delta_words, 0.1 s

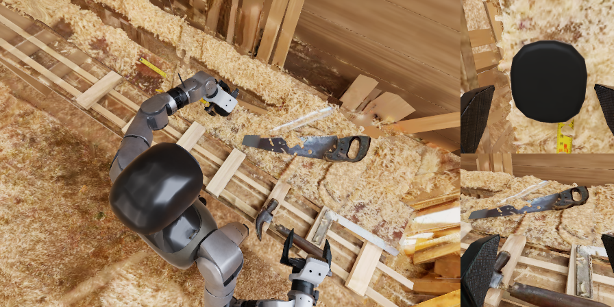R 193 743 -1, 29 29 91, 95 4 -31, 82. L -32 921 452, 29 96 5, -58 21 -78, 81. Camera 952, 0 96 28, 100 0 0

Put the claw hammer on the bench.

R right 0 tipaway 0 close 3 L left 1 tipaway 0 open 1
